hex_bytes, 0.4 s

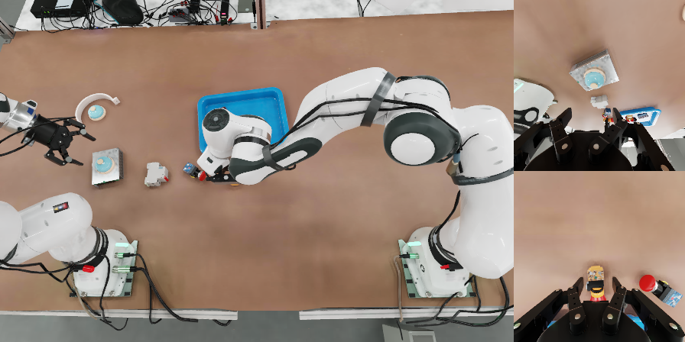R -140 999 402, -1 100 -2, -100 -1 -3, 64. L -603 876 443, 58 80 -15, 25 0 97, 88. Camera 1029, -5 92 38, 100 6 0

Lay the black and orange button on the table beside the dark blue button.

8008046418097F87F644980080080080080080000B
